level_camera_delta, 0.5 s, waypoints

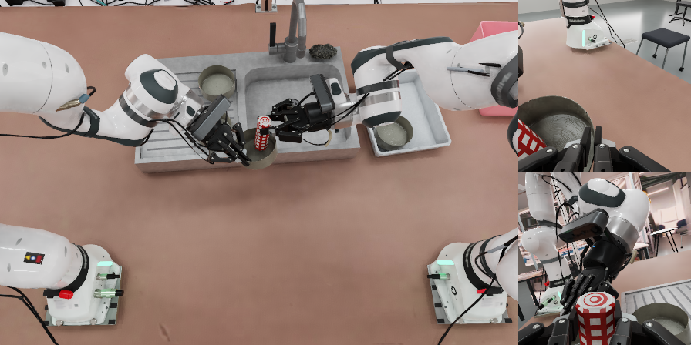R 4 802 443, -98 3 -17, -16 23 96, 38. L -42 848 362, 71 52 -48, -56 0 -83, 9. Camera 1037, -1 93 36, 100 1 0

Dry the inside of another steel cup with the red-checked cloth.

R487497464501498498462 L502499502500500500491
